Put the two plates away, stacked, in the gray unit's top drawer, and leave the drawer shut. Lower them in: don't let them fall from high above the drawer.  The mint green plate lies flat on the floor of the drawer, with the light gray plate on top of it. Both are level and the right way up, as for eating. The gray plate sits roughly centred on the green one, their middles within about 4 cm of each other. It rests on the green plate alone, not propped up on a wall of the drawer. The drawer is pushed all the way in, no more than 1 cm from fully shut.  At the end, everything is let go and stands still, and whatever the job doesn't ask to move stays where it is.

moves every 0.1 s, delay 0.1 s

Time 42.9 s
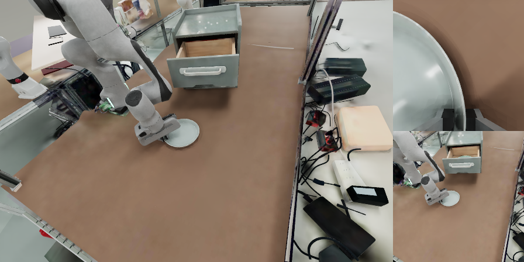C549 R439658380514599509409516461009e396511416

R495499495498502498492
R495487495498502498492
R495475495498502498492
R495459495498502498492
R494445496498502498492
R492441498498502499493
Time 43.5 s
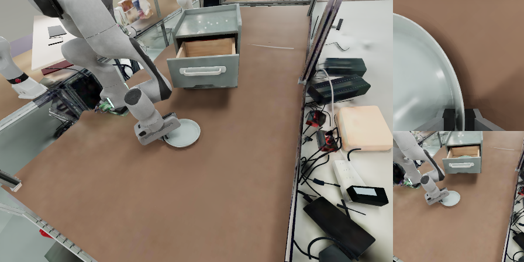C549 R441651378516598509410518461005e394507420

R489443502498502500495
R486455506498502501500
R485466507498502501500
R486478507
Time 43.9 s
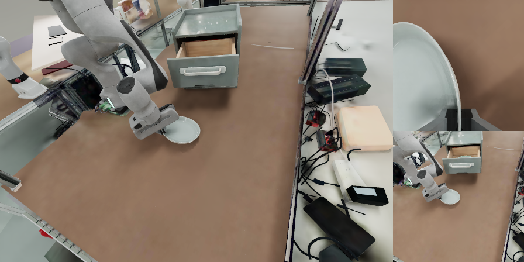C549 R441639378516598508410518461003e390501427

R487486506
R488490505
R489491505
R491490504
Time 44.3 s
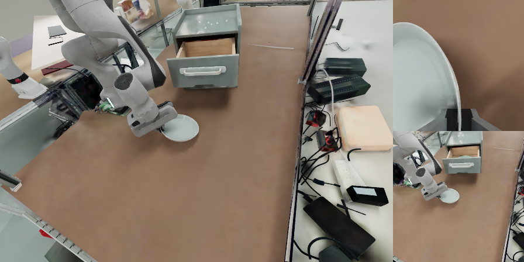C549 R439638379515598508409517462003e388499429

R494491502
R497493501
R499497500
hold
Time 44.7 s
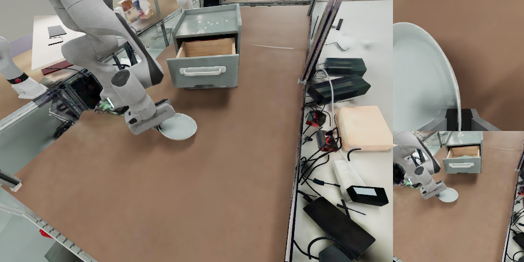C549 R438636379516599507409517462003e387498431

hold
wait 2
R503486498
R505473497
R508450496499500501498
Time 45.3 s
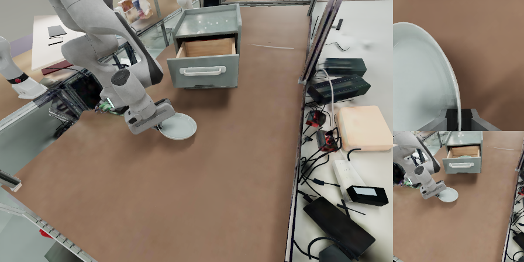C549 R439633379515599506409516462003e384496435

R511432497
R514417499499500501498
R516411500499500501498
R517410503499500502498
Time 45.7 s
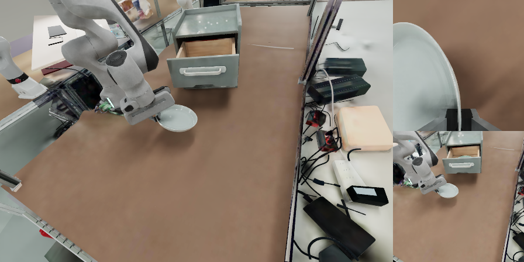C549 R442614378513599505409514462003e377491444

R518413505
R521417509500500503498
R523419512500500503498
R527423519499499503498
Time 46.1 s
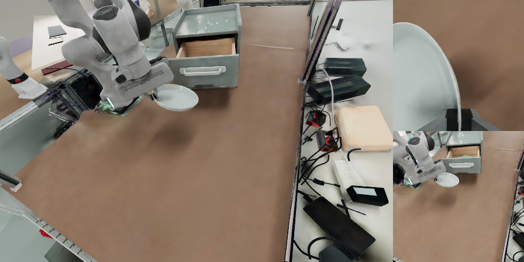C549 R446588381511599504408511463003e366488457

R530425524499499503498
R532430531499499504498
R534434537499499504498
R535444543499499504498
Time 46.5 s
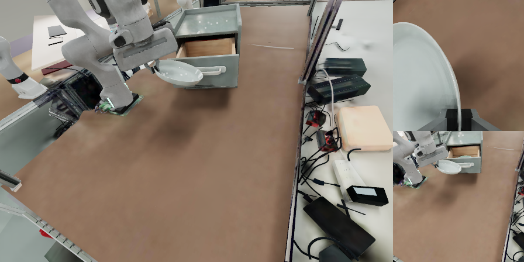C549 R454566390507600502407507463003e361488464

R536452547499498504498
R534464550500498504498
R533473551500498504498
R531483550500499504498
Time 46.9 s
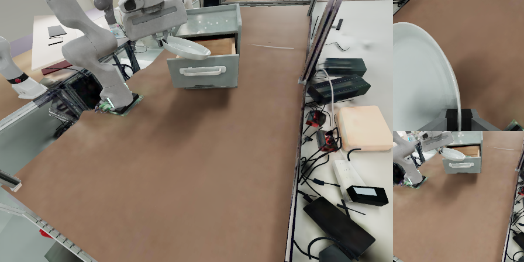C549 R465553408504600500407503463003e360488468

R529490550500499504498
R527498548500498504498
R526502546500498503498e509500494
R524508544501498502498
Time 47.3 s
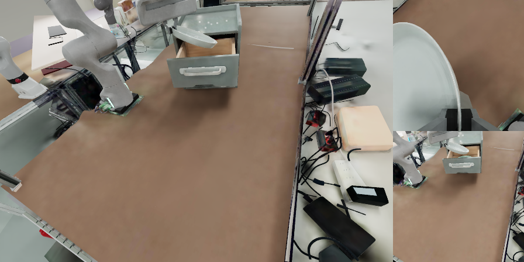C549 R471552422501600498407500463003e360488470

R524512543
R523521540502498501498
R523528539502498501498
R522536536
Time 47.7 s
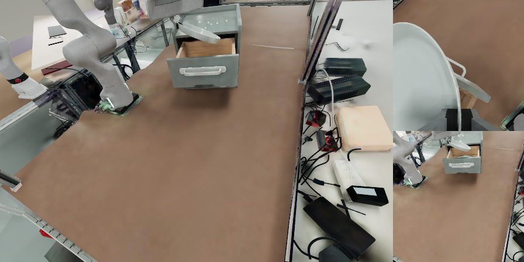C549 R475556437500600497407499463003e361488470

R521540534502498500498
R518545530503498500498
R516548527503498500498
R514550525503499500498
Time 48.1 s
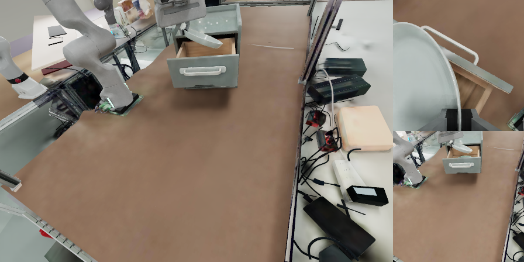C549 R478567445500600497407498462003e364488469

R513551525503499500498
R513550524
R512549524
R512546523
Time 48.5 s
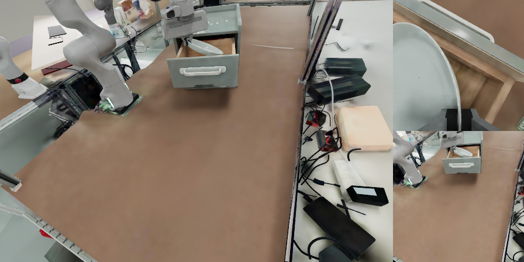C549 R479581452499600498407499463003e368488468

R512543521
R511539517501499502498
R510537514500499504498
R510536510499499508498
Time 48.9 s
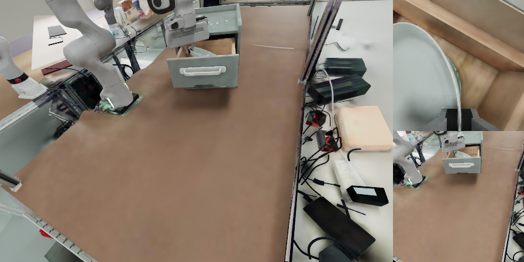C549 R479590456497600496407496463003e372489466

R509536507498499510498
R510534506498499512498
R510533506499499514500
R510531506500499514500
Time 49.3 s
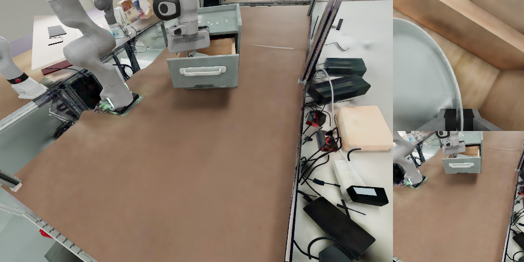C549 R478597456489599489408486463006e378490462

R511530507501499514494
R510527507502500511493
R510524507503500509492
R509520507504500507523
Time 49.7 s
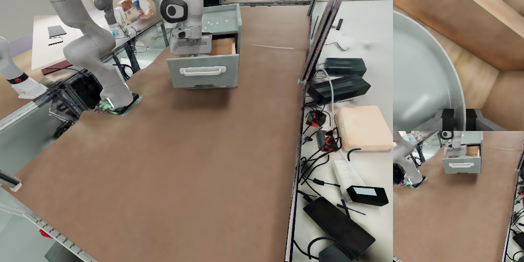C549 R478602456480597487409477464011e385491459

R508516507504499506522
R508514507504499505519
R510510506503499504500
R511506506503499503500
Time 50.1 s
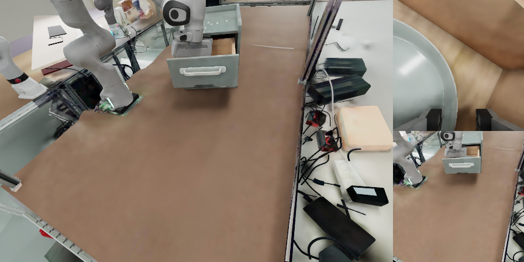C549 R478604456478597487410475464031e387492458

R511505505503499502500
R510505505503499502500
R510505505503500502500
R510505505503500502500
R510505505503499502500
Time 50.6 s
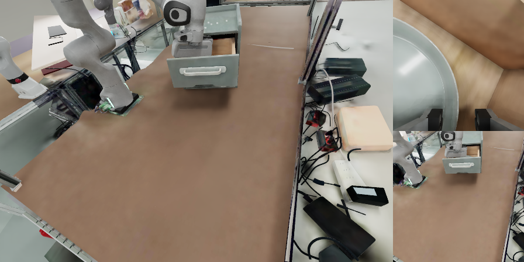C549 R478604456478597487410475464031e388492457

R510505505503499502500
R510505505503499502500
R510505505503499502500
R510505505503499502500
R510505505503499502500
R509505505503499502500
R507505503503499502500
R504503501
